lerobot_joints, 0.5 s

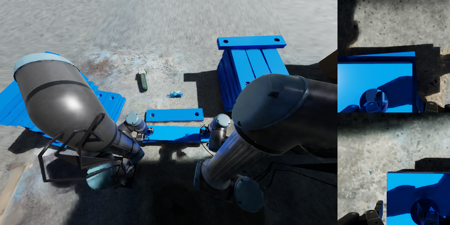R joints 77 -66 155 -179 -90 -17, 303 -240 102, 0 0 -100, -6 100 0, 56. L joints 47 -65 159 -184 -90 -46, 275 229 100, 0 -1 -100, -6 100 -1, 55. Camera 84 -10 968, 40 9 -91, 10 -99 -5
{"right_j1.pos": 77.0, "right_j2.pos": -65.6, "right_j3.pos": 154.8, "right_j4.pos": -179.2, "right_j5.pos": -90.3, "right_j6.pos": -16.6, "right_grip.pos": 64, "left_j1.pos": 47.2, "left_j2.pos": -65.3, "left_j3.pos": 158.9, "left_j4.pos": -183.9, "left_j5.pos": -90.2, "left_j6.pos": -46.2, "left_grip.pos": 63}

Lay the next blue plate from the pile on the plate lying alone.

{"right_j1.pos": 77.0, "right_j2.pos": -63.6, "right_j3.pos": 154.8, "right_j4.pos": -181.2, "right_j5.pos": -90.3, "right_j6.pos": -16.5, "right_grip.pos": 60, "left_j1.pos": 47.2, "left_j2.pos": -62.9, "left_j3.pos": 158.9, "left_j4.pos": -186.2, "left_j5.pos": -90.2, "left_j6.pos": -46.2, "left_grip.pos": 59}
